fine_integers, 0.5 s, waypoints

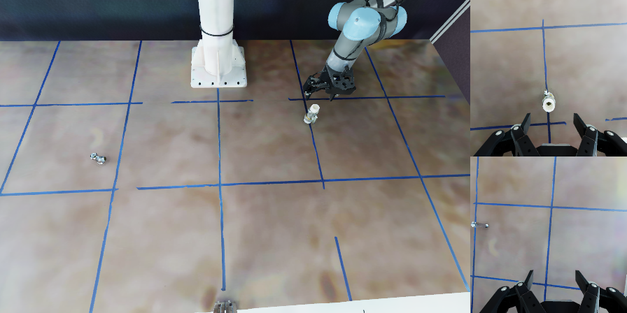R 382 -823 198, -3 5 -100, 6 -100 -5, 88. L 317 385 141, 0 0 -100, -8 -100 0, 88. Camera 846 3 805, -41 6 -91, 6 100 4
38173,-82285,19755,-30931,-942,420,8773,31700,38511,14148,31381,-1328,70,8795

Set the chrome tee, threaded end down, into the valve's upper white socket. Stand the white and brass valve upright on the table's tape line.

46440,-66848,15082,-31569,4169,414,8773,31700,38414,14198,31373,-1330,76,8794
